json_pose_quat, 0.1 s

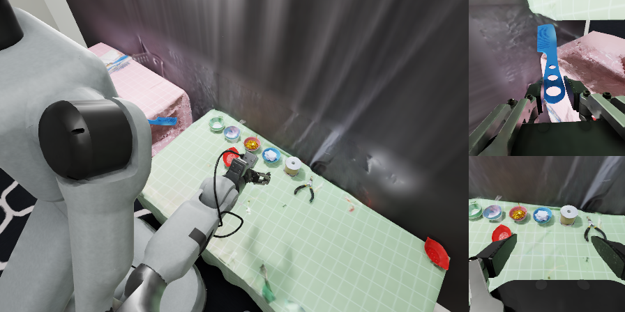R 417 -212 222, 80 10 -59, 11 -99 -2, 100. L 320 337 177, 81 33 -48, -52 3 -86, 28. Camera -78 -510 1009, 48 39 -78, 63 -78 0
{"right": {"position": [0.417, -0.212, 0.222], "rotation": [0.033, -0.891, -0.047, -0.450], "gripper": 0.100}, "left": {"position": [0.320, 0.337, 0.177], "rotation": [0.452, -0.655, 0.558, -0.236], "gripper": 0.028}}

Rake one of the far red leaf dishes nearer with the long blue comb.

{"left": {"position": [0.329, 0.314, 0.164], "rotation": [0.430, -0.688, 0.506, -0.292], "gripper": 0.000}}
